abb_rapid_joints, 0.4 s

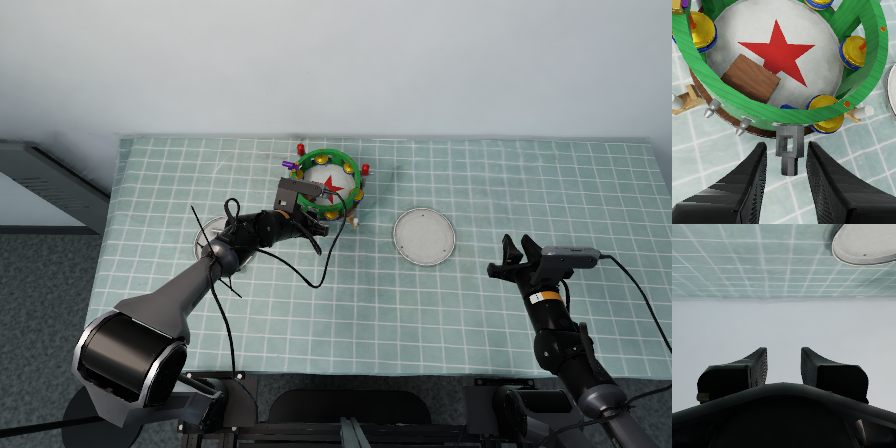R joints 1 58 -12 7 -19 -6, 293 -295 171, 92 0 -39, 0 100 0, 29. L joints -23 94 -53 -31 20 19, 359 116 108, 46 -34 -82, -33 -92 19, 28. Camera 36 50 851, 39 1 -92, 2 -100 0
T_ROB_R: MoveAbsJ [0.7,57.7,-11.7,6.8,-19.4,-5.5], vmax, fine, tool0;
T_ROB_R: g_MoveTo 29.4;
T_ROB_L: MoveAbsJ [-23.1,93.8,-52.6,-30.9,20.2,19.2], vmax, fine, tool0;
T_ROB_L: g_MoveTo 28.0;

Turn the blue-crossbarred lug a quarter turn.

T_ROB_R: g_MoveTo 30.0;
T_ROB_L: MoveAbsJ [-10.9,96.8,-50.5,-73.8,33.6,58.6], vmax, fine, tool0;
T_ROB_L: g_MoveTo 29.3;
